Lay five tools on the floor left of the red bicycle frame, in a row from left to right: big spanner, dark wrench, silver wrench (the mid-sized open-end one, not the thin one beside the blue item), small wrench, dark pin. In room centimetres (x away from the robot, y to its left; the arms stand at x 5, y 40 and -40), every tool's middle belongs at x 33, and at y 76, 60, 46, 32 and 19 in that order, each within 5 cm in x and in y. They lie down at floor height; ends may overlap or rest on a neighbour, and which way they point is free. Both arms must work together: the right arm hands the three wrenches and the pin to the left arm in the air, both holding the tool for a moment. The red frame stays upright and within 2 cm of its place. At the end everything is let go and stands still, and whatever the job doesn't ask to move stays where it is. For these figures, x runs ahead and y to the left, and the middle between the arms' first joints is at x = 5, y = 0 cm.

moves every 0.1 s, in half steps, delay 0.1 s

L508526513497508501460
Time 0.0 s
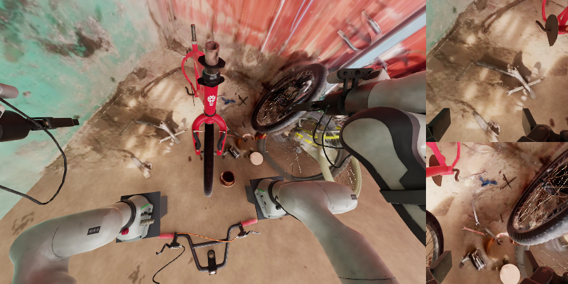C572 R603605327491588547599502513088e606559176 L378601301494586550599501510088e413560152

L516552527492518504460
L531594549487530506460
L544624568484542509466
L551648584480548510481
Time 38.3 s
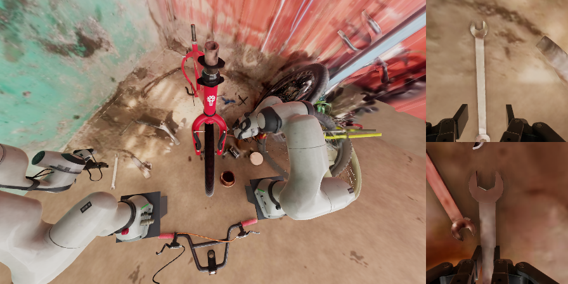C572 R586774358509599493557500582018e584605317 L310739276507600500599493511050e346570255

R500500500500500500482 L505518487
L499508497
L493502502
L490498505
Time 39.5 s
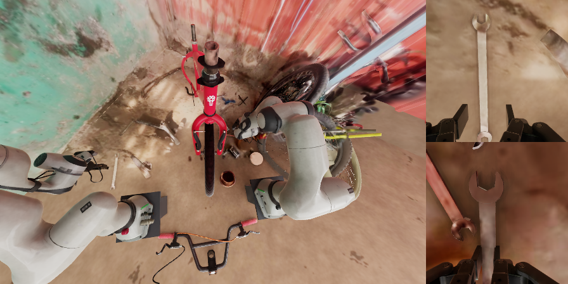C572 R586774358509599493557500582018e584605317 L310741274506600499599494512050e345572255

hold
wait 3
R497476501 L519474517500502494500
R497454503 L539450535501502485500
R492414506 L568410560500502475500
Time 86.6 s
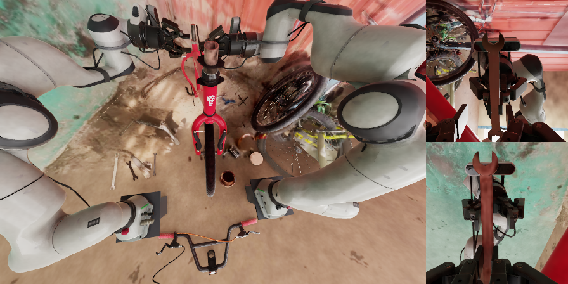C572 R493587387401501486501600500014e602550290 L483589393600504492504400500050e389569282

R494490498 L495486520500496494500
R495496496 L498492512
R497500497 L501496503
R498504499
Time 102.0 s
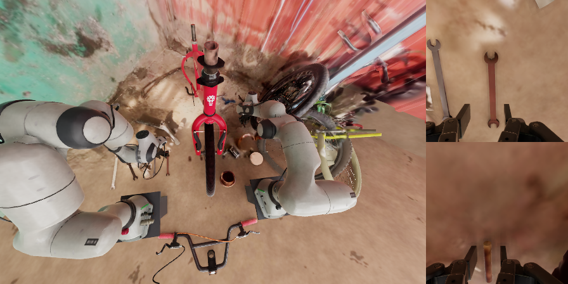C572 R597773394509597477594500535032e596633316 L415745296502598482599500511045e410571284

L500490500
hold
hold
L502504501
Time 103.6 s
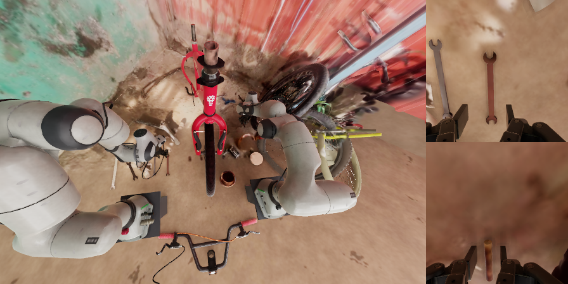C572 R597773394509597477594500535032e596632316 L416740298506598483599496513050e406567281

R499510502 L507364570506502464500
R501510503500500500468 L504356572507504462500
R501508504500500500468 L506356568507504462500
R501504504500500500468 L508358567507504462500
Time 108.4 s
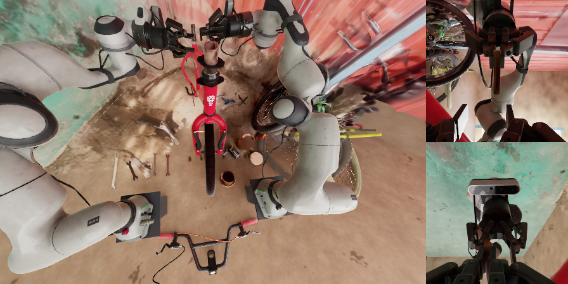C572 R493585407406500465500600501009e588598317 L487588393600502492502400501050e387572284

R485500495e497490497 L478488520502496494500
R494506498 L488494511
R501504498
Re505484498 L503502497
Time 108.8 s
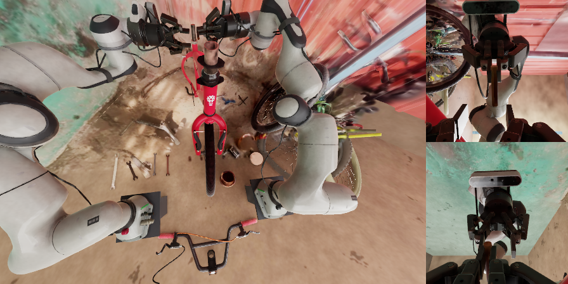C572 R490585407406498465498600499009e587599317 L483587397600500495500400500050e386574284

L505502493
R497500497 L504502495
R495500496 L501504496
R495500496 L501506496
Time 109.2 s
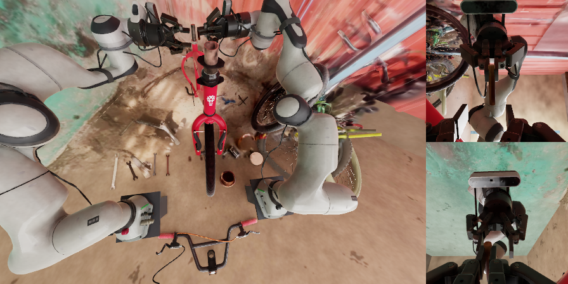C572 R491585407406499465499600499009e587599317 L484586397600498494498400500050e386575284

R497500497e501486498 L501506496
R497500497e501486498 L501506496
L499506496
L501506496
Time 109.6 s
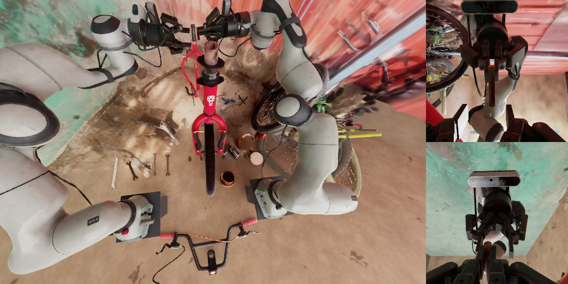C572 R490585407406499465499600500009e587599317 L484586397600498494498400500050e386575284

L501506496
L501504496
R504496501 L501504496
R504498501
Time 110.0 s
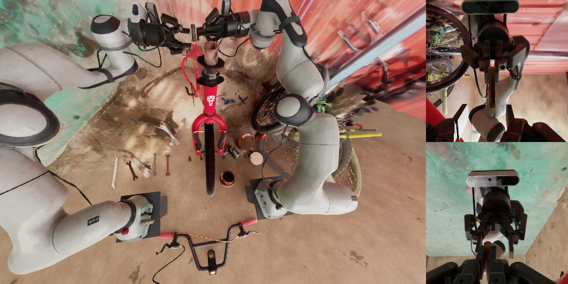C572 R490585406407500465501600499009e587598317 L484586397600499494499400500050e386575284

hold
hold
hold
hold
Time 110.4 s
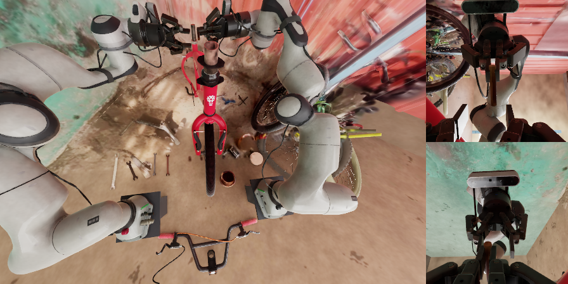C572 R490585407406500465500600499009e588598317 L484587397600499494499400500050e386575284

hold
hold
hold
hold
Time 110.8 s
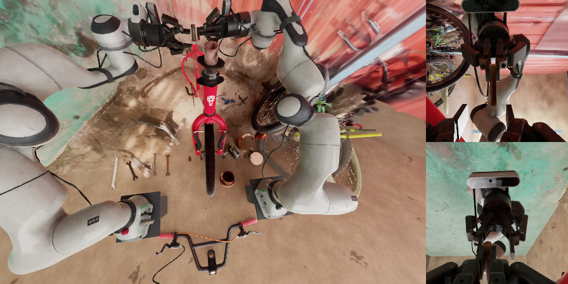C572 R490585407406499465500600499009e588598317 L484587396600500494500400500050e386574284

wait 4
L514494514
L531492528
L544492530
L554490534
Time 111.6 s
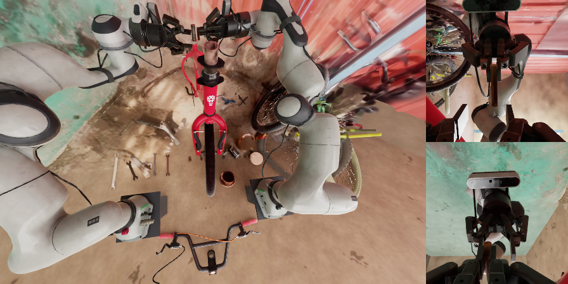C572 R490585407406499465500600499009e588598317 L486587396600501494501400499050e388574285

L546494531
L534498531495498496500
L515500529493496495500
L503502527493496495500
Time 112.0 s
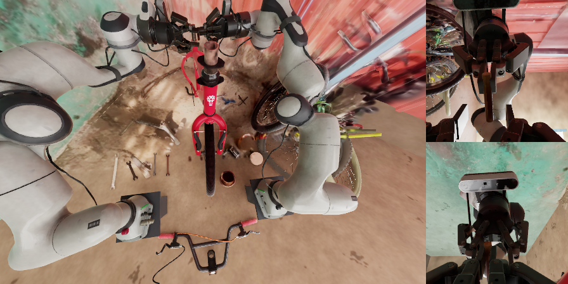C572 R490585407406499465500600499009e588598317 L493586397600501493501400497050e392576286

L495502526494496498500
L492498523494498498500
L493498519495498496460
L495498513495498496460
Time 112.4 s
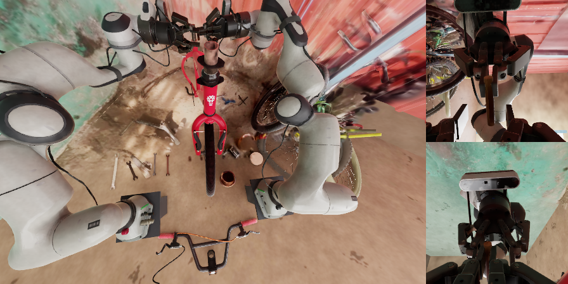C572 R490585406406499465500600499009e588598317 L493586398600502494501400497050e393576287

L497500509495498496460
L497500508495498496467
L497500508493498495482
R500494500 L495502507492498497491
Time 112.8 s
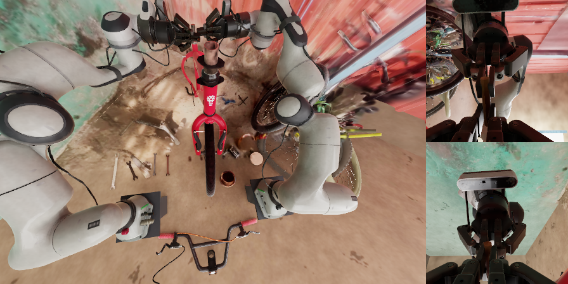C572 R490586406406500465500600500009e588598317 L493586398600501494501400497010e393576287

R500496500 L495502507492498497491
R500496500 L495502507492498497491
R500496500 L495502507494498498491
R500496500 L495502507495498496491
R500496500 L495502507
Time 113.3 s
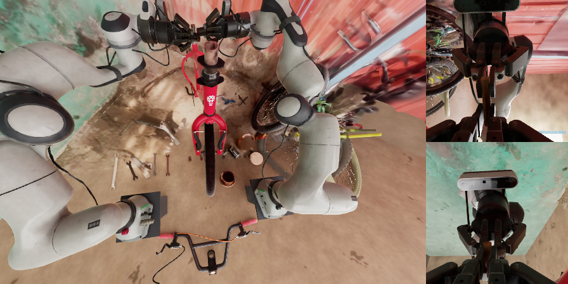C572 R490586406406500465500600500009e588598317 L493586398600501494501400499010e393576287

R500496500 L495502507
R500496500 L497502508
R500496500 L497502508
R500496500 L495502507
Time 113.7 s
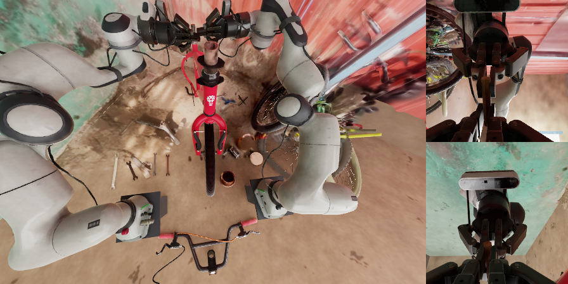C572 R490586406406500465500600500009e588598317 L493585398600500494500400500010e392577287

R500496500 L496502505
R500496500 L496502505
R500496500 L496502505
L498504506
L498504506
L498504506
L498504506
R501498498500500500540 L498504506
R501498498500500500540 L498504506
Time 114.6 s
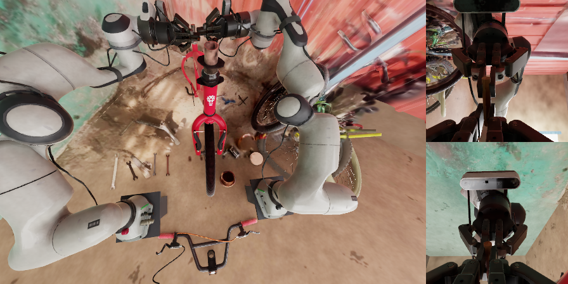C572 R490585407406500465500600500009e588598317 L493585399600499494499400500010e392577287

R501498498500500500540e502496501 L498504506
R502504501501500498531e502498501 L502502494
R502512501501500496519 L506498489
R501516503502502494507 L509494486
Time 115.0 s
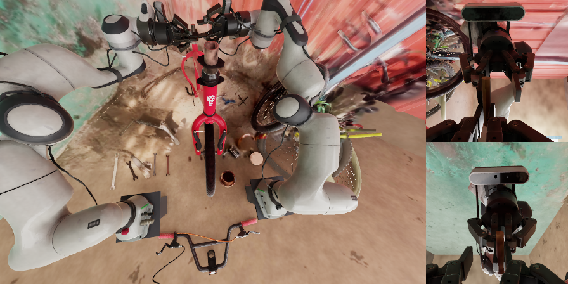C572 R490583406407497464497600499046e587598316 L491587401600499497499400501010e392577287

R499516504 L509490486
R497516503e502500501 L509490486502506501491
R497512503e502502501 L509490486
R497510501e500504500 L507490492
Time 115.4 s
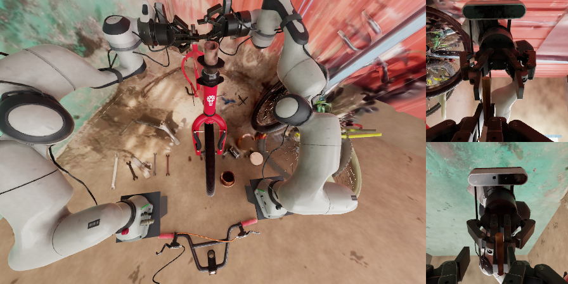C572 R490584407406499465499600499050e588597316 L492587400600499496499400501010e392578287

R497504497e499506502 L503490497
R498498495e499510502 L500494500
R499496496
R525498500 L469502498
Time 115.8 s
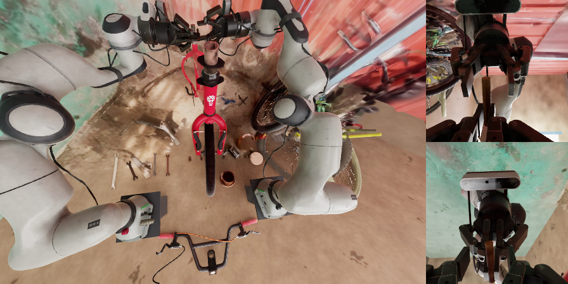C572 R490585407406500465500600499050e588596316 L493586399600499494499400500010e392577287

R552498503e539494503 L441504494
R597504500501500496500 L400526471497500508491
R635506495503500491500e618426489 L370546448497498516491
R651520468507502473500 L360582415497498527491
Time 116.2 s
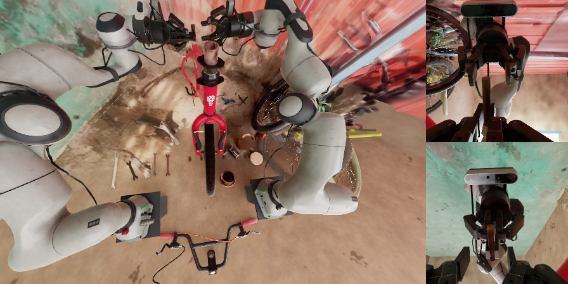C572 R494585407406500465500600500050e591595316 L488586399600500494500400500010e390577287

R614520460506502472500 L401574420498500525491
R605532431508502458500 L410594400498500531491
R596548409510504446500 L414608389496500535491
R602562398514506437500 L404626375497500539491
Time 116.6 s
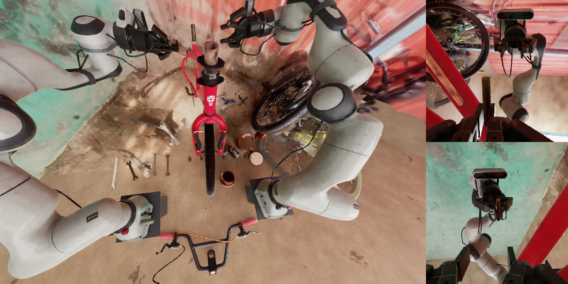C572 R517587404406511467511599503050e610577310 L468595390599511494511401502010e379567277

R614570394516510431500 L390634366497498544491
R625574391517512428500 L382638361497498545491
R626572394519512428500 L387642356497498545491
R623570397519512428500 L398644356496498547491
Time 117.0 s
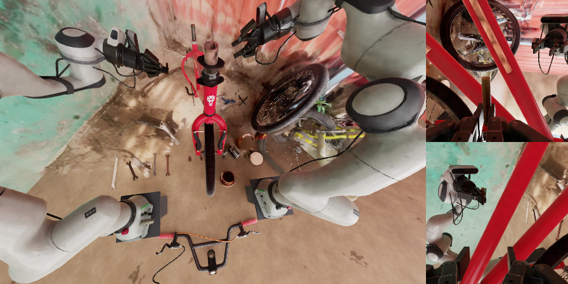C572 R532594389413540470539592508050e616556294 L452613375595530493531405504010e376555266

R607560413518512436500 L416650354498500548491
R592550426517510447500 L430654356497498550491
R559532453513508462500 L445662360498498552491
R533520478511504476500 L456666359500498555491
